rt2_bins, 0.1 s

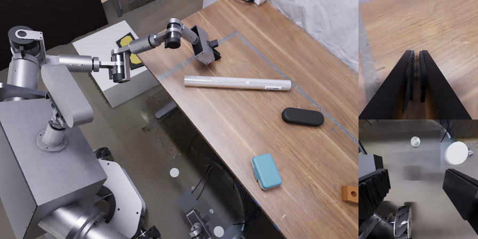R 481 -411 -457, 23 0 -97, -3 -100 0, 72. L 924 128 20, 59 -27 -76, -42 -91 0, 7. Base. Camera 395 -326 890, 22 31 -92, 82 -58 0

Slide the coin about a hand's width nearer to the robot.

0 128 128 128 128 128 128 1 124 128 128 128 128 128 237 128 128 128
